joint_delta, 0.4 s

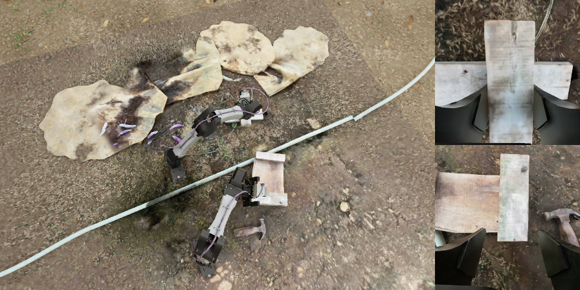R joints 45 102 79 -41 53 55, 360 -71 307, 75 -37 -55, -41 -91 5, 87. L joints 12 139 107 -33 -34 -59, 517 446 177, 24 62 -75, 96 -25 11, 60. Camera 121 -145 1512, 11 31 -94, 94 -34 0

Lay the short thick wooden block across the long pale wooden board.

R500501500500500500500 L490523480523487493459
